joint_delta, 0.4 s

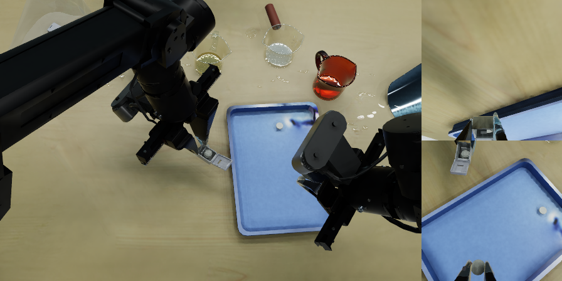R joints 23 56 31 -26 -22 -27, 216 -144 82, 36 57 -74, 83 -55 -1, 10. L joints -36 120 97 -67 24 -91, 279 2 49, -25 -32 -91, 81 -58 -2, 17. Camera 2 12 711, 40 -4 -92, 0 -100 4

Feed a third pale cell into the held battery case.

R633626556611594615495 L500500500500500500486
